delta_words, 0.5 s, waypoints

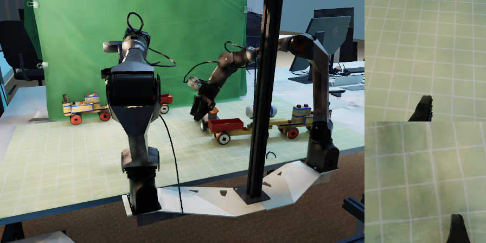R 50 371 1032, -52 85 -11, -25 -3 97, 44. L -190 231 922, -32 69 65, 91 4 41, 72. Camera 499, 0 36 93, 100 0 0

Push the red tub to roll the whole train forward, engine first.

R left 4 up 79 near 47 tipaway 1 ccw 8 tipleft 6 open 56 L tipaway 0 open 1
